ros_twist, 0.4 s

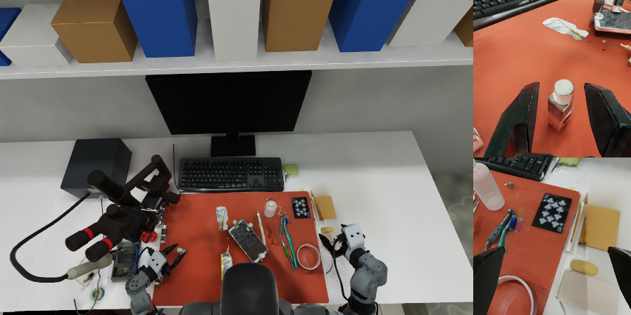R 241 -274 147, 73 34 -59, 36 -93 -8, 82. L 185 252 62, 68 -64 -37, -68 -73 1, 37. Camera 74 25 978, 47 3 -88, 2 -100 -2

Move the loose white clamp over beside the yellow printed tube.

right_twist: {linear: {x: 0.000, y: 0.000, z: 0.000}, angular: {x: 0.00, y: 0.00, z: 0.00}}
right_gripper: {position: 0.082}
left_twist: {linear: {x: 0.001, y: 0.001, z: 0.000}, angular: {x: 0.00, y: 0.00, z: 0.00}}
left_gripper: {position: 0.000}
